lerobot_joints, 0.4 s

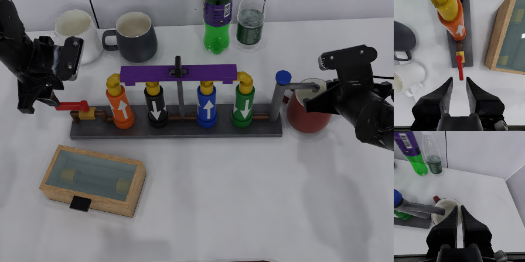R joints 13 101 -44 26 -16 -31, 428 -247 120, 78 4 -62, 16 -98 14, 5. L joints -3 112 -84 -5 59 96, 411 275 112, 11 -9 -99, -99 8 -12, 27. Camera -23 -13 719, 50 3 -86, 2 -100 -2
{"right_j1.pos": 12.8, "right_j2.pos": 101.1, "right_j3.pos": -43.8, "right_j4.pos": 25.6, "right_j5.pos": -15.7, "right_j6.pos": -30.8, "right_grip.pos": 5, "left_j1.pos": -2.6, "left_j2.pos": 111.6, "left_j3.pos": -84.3, "left_j4.pos": -5.4, "left_j5.pos": 58.5, "left_j6.pos": 96.0, "left_grip.pos": 27}

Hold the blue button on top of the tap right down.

{"right_j1.pos": 14.3, "right_j2.pos": 100.3, "right_j3.pos": -59.7, "right_j4.pos": 15.2, "right_j5.pos": 8.3, "right_j6.pos": -19.6, "right_grip.pos": 0, "left_j1.pos": -2.6, "left_j2.pos": 111.6, "left_j3.pos": -84.3, "left_j4.pos": -5.4, "left_j5.pos": 58.5, "left_j6.pos": 96.0, "left_grip.pos": 28}
